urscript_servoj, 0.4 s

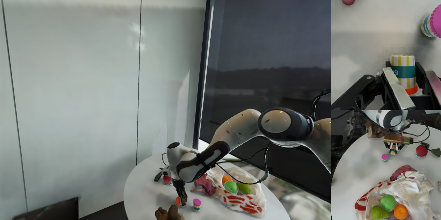R joints -7 46 31 -100 -43 127 -39, 595 186 25, -4 -23 -97, -100 5 2, 38. Camera 2 529 639, 94 -32 -14, -32 -95 7
servoj([-0.1204, 0.8029, 0.5449, -1.7469, -0.7547, 2.2106, -0.6876])
rq_move(146)

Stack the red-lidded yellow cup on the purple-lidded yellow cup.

servoj([-0.1249, 0.7941, 0.5456, -1.7706, -0.7769, 2.2525, -0.6981])
rq_move(255)
